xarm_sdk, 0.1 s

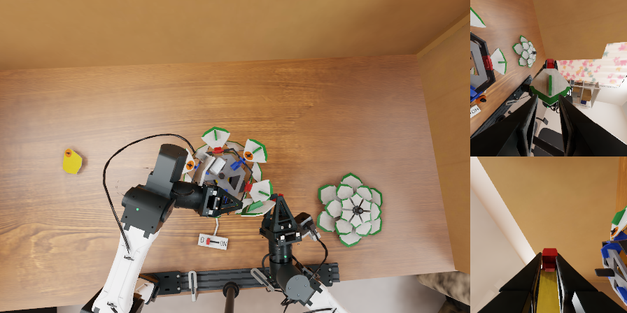R 254 -140 328, 97 2 22, 20 36 -91, 19. L 257 -34 365, -19 -90 -39, -19 -35 92, 30. Camera 271 -28 1115, 12 -2 -99, -4 -100 1
right.set_servo_cartesian([254.1, -140.0, 328.2, -76.2, 20.2, -84.2])
right.set_gripper_position(169)
left.set_servo_cartesian([256.6, -33.9, 365.1, 112.8, -5.8, -14.5])
left.set_gripper_position(265)

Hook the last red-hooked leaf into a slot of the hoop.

right.set_servo_cartesian([251.2, -137.5, 323.9, -76.6, 19.1, -83.3])
right.set_gripper_position(0)
left.set_servo_cartesian([256.7, -34.0, 362.2, 112.9, -5.4, -14.5])
left.set_gripper_position(257)
